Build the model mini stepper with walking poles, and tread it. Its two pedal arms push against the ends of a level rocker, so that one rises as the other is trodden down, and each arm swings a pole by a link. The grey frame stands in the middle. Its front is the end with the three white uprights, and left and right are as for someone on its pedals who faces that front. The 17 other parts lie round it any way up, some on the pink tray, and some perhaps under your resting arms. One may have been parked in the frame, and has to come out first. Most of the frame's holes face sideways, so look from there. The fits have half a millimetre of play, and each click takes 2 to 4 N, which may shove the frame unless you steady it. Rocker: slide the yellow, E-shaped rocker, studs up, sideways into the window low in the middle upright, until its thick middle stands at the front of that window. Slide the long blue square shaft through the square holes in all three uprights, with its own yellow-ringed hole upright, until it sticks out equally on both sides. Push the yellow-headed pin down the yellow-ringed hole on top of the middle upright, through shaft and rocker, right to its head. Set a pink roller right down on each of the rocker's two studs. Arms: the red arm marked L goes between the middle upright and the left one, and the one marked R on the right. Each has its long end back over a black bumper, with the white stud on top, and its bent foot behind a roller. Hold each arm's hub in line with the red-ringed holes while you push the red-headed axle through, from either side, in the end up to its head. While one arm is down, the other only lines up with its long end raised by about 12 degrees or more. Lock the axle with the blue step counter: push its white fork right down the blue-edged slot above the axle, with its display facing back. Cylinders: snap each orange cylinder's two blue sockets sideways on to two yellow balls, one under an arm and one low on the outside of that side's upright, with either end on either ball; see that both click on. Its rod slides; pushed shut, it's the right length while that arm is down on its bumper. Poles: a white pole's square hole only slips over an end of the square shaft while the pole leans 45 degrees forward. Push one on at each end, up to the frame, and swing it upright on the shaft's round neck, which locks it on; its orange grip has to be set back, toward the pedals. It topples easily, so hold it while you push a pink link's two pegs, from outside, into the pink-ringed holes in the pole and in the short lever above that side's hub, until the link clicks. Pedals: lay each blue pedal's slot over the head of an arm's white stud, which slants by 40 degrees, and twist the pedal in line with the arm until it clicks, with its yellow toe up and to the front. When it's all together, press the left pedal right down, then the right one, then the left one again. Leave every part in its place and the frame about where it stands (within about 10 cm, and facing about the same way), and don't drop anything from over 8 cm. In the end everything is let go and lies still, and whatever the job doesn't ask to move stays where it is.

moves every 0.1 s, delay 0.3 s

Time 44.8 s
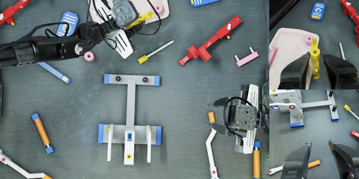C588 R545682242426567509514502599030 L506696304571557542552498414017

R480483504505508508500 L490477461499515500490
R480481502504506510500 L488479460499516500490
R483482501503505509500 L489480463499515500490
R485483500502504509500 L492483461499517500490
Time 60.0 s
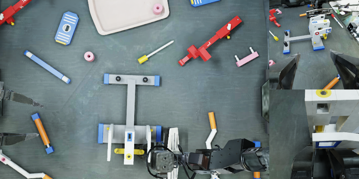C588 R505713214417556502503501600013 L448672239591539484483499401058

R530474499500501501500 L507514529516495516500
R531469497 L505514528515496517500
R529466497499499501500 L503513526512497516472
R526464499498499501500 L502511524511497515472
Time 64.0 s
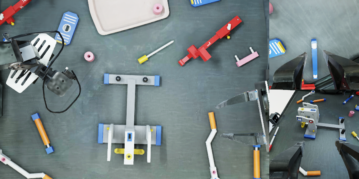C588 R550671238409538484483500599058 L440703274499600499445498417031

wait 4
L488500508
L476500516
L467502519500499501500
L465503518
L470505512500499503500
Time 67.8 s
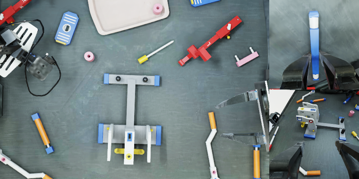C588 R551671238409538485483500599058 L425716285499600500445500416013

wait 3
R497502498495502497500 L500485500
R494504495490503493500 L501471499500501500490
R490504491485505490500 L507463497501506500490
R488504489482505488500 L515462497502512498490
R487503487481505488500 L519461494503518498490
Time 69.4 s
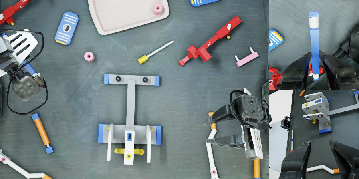C588 R543675230419553476500541591032 L430693278498600503421501439013

R484494488486504496500 L506467488503515498490
R481492486483504496500 L504463486503517498490
R485494488486503497500 L504467488502515498490
R481491489484505498500 L505468488503516498490
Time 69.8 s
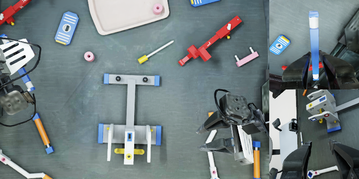C588 R538675226422555471508556583031 L431683273500600506411503454013

R476489487482506498500 L506467487504519498490
R469488488479508497500 L515471484504522497490
R467486489478509498500 L522478486504523497490
R464486493478510500500 L530487486504522497490
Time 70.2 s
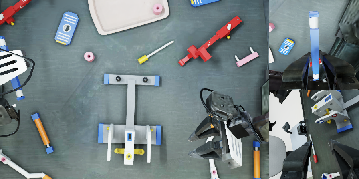C588 R533675222423553465516569571031 L431673268502600508404504471013

R462486496479511501500 L535493486504522498490
R460486500479513502500 L538496484504523497490
R460485504479514502500 L539497482504523497490
R463487506481513503500 L539497479504523497490
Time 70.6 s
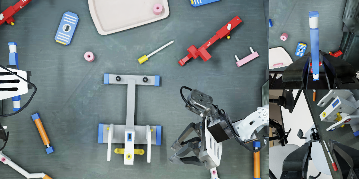C588 R521673219421548461526583549031 L437668263506599512400506498013

R465487510484512504500 L538498477504522497490
R472488509487510504500 L537498474504523497490
R477488509490509504500 L536499472504523497490
R487487505495505504500 L535500469504523496490
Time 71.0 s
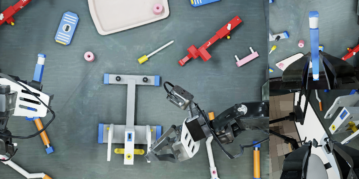C588 R508673220416541465534591524031 L449670256510599514404506526013

R493487501498502504500 L534500468504522496490
R497487498499499504500 L524498478502515497490
R498488498500499504500 L522498477502515497490
R499487498500499504500 L525499473503517496490
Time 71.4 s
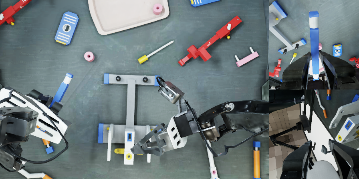C588 R502673223413538469536593511031 L459672247515598515414505551014

R499487498500499504500 L520498476502514497490
R499488498500499504500 L520498472502515497490
R500490498500499503500 L522499469503517496490
R500494500 L519498474502514496490
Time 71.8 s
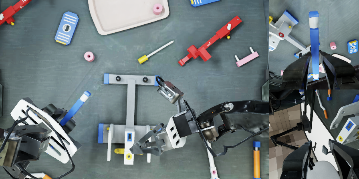C588 R501672223412537469535593511031 L466674238519597515425504566014

R500498500 L517498471502515497490
L518498471502515497490
L516498472501514496490
L513498474501513496490
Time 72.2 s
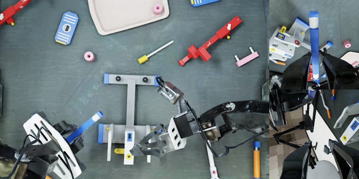C588 R501670223412534469533594511031 L470677230522596515438503578014

L512496478501511496490
L511496480501510497490
L510495481500508497490
L509493487500506497490
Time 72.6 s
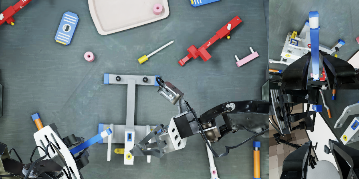C588 R501670223411534468532594511031 L474679222525596513450501587014

L508493489500505497490
L508493489500505497490
L507493488500505497490
L507493488500505497490
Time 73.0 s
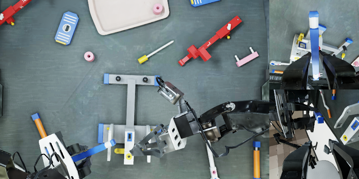C588 R501670223411534468532594511031 L475681217527596513457500590014

L508492488499505497490
L507493490499504497490
L506491494499503497490
L506491495499502498490
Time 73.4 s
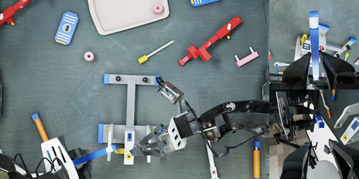C588 R501670223411534468532594511031 L476681214528595512461499592014

L505491496
L505491496
L505491497
L504493497
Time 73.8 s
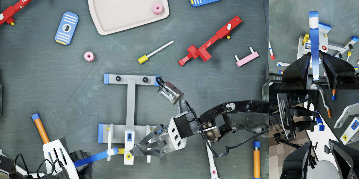C588 R501670223411534468532594511031 L476682213528595512463500593014

L502495499
L501497499
hold
hold
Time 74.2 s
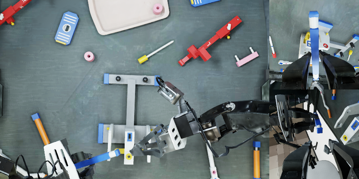C588 R501670223411534468532594511031 L477680213530595511464501593014

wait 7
R491504498
R483507495499500501500
R485506494
R486505494
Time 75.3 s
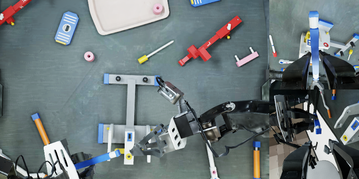C588 R501670223411534469533594511031 L477679213530595510464501593014

R488504493500499502500
R489504492
R491504492
R492502492
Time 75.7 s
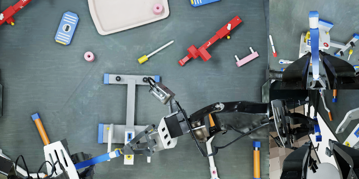C588 R496672223411533469532594509031 L477679213530595510464501593014

R493501492
R493502492
R493502492
R493502492
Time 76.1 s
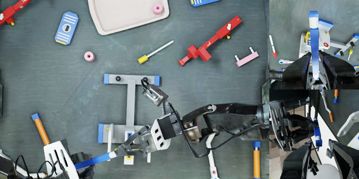C588 R492674222410532469531595508031 L477679213530595510464501593014

R496501493
R499499494
R500498495
R501500495
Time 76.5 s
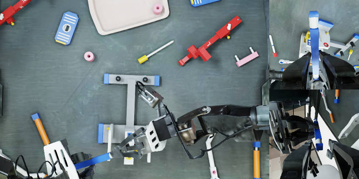C588 R490674221410532469531595508031 L477679213530595510464501593014

R500499496
R501499495
R500500496501498500475
R500500498501499500475
R500500499500499500487
R500501500500500500494
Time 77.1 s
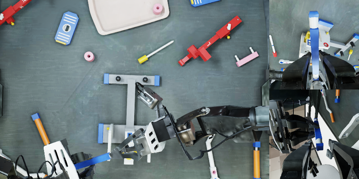C588 R490674220411532469531595509025 L477679213530595510464501593014

R500501500500500500494
R500500500500500500494
hold
hold
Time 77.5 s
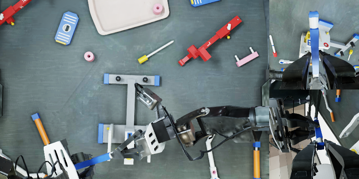C588 R490674219411532468531595510013 L477679212530595510464501593014

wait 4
L500500500500500499514
R501500499 L500500500500500499512
L495487498500500500509
L489474497
L489469495500499500526
L490471496499499499526
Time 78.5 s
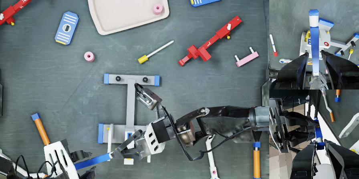C588 R490674219411532468531595510013 L477679212531595510464501593024

R501493487502498504490 L495483497497496498515
R501486473504496508490 L498493498495493497500
R504483461505495510490 L500502498493489496500
R505479460504495512490 L499507499492487495500
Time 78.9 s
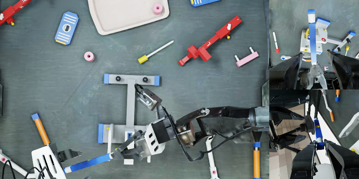C588 R490674219411532468530595511013 L474670212531595511463501593048

R506478462505497512490 L498510499491487495500
R507477464506499512490 L498511500490487496500
R508481468505499510490 L499510500491489497500
R511480468506500510490 L499510501491488497500
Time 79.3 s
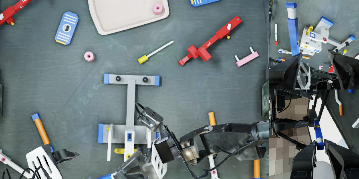C588 R491670206410524465518596520013 L474669211535593506451513586049

R512480469508501511490 L499511502490485496500
R511483474506501508490 L498510502492488497500
R515486473507502507490 L498511502490488497500
R518487473510504507490 L497512502488486497500
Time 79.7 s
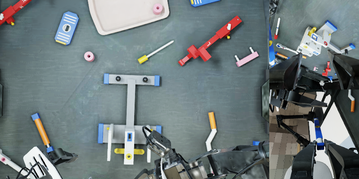C588 R495665195408517465506595531012 L474671210540592501440525576049

R515490479507503505490 L499509504491488498500
R520495480508503502490 L498509504491488498500
R522500483512505501490 L497511503489486498500
R519499485510503501490 L498510503491489499500
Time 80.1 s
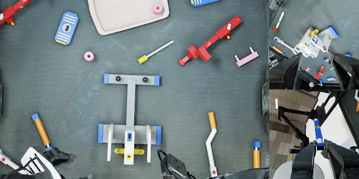C588 R501663185406514469499590543012 L473673210545589496431537562049

R522508487509502500490 L498509503492490499500
R523515494510504499490 L497511504491488499500
R524520496511504498490 L498510503490488498500
R526529499511503497490 L498509503490489499500
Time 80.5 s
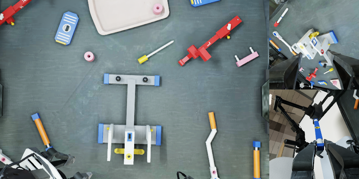C588 R508665178405517474499583556012 L473675210548587492425546548049

R525534505511504497490 L497509503489489499500
R524536509511504497490 L496510503489488499500
R525535512512504498490 L496510503488488499500
R525535515512504499490 L496510503489488499500
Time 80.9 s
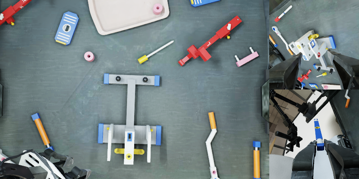C588 R516671177404521480503575566012 L472677210552585488421552532049

R524533517512504499490 L497510504489489500500
R525530519513503500490 L496510503488489500500
R526528522514503501490 L496510503487487500500
R523524520513502501490 L496509502489489500500
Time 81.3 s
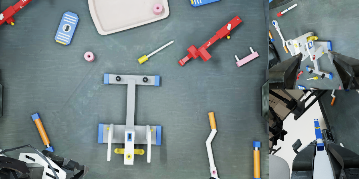C588 R525682180404525488508566575012 L470678211555582484419558513049

R523520522514502502490 L495510503489490501500
R525519527516503503490 L494510502487489501500
R523517525514503503490 L495510503488489501500
R524513527516502504490 L494510503487489501500
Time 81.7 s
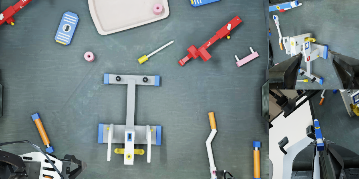C588 R533691186403525495510554583012 L469680211559578479419559494049

R526512532519502505490 L494510503485488501500
R520508525515501504490 L495510503489490501500
R518504524514500505490 L495510503488490502500
R519501528516500506490 L493511501485489502500
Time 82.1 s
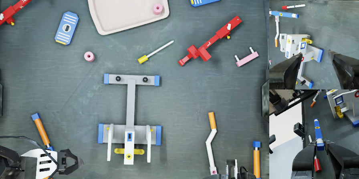C588 R540696194402521502511539591012 L467681211562574475421557475049

R519498528517500507490 L495513499481487503500
R518496525517500507490 L497515496481487503500
R515494523515500507490 L503518494480487503500
R514493522514499507490 L506523492481488504500
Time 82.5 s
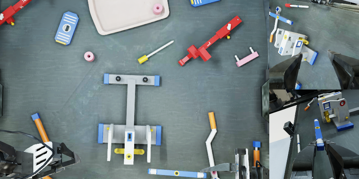C588 R547696202401514506509524597012 L465683211565570470426550456049

R510493519512499506490 L511524494481487504500
R508494516510499505490 L513524497482486504500
R504496514508499504490 L515524503482484503500
R500498512507500503490 L515524506483482502500
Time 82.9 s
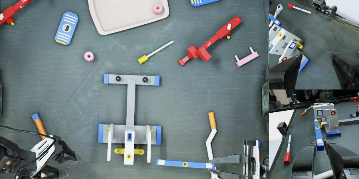C588 R552694208400504507507509599012 L466687208568563463433535435049

R492500510504500501490 L516523512485481501500
R485503509503500500490 L516523517486480500500
R488502510 L515523523488479499500
R494502508 L514523527489478498500
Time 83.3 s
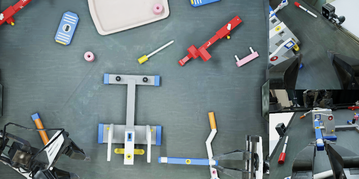C588 R552693210400499505505502600012 L472694207574556463446517418049

R499501505 L511522531491479498500
R500501506 L509522534493479498500
R500501505 L506519534495481498500
R501501506 L503518532496483498500
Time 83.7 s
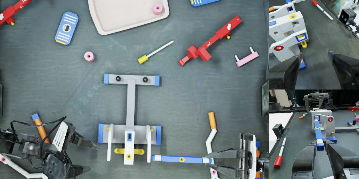C588 R549693211400499505505501600012 L477700213583548473467505406049

R501501506 L500513523498489499500
R501501504 L498511520500492499500
R500501502 L498511519500492500500
L500511517500493500500
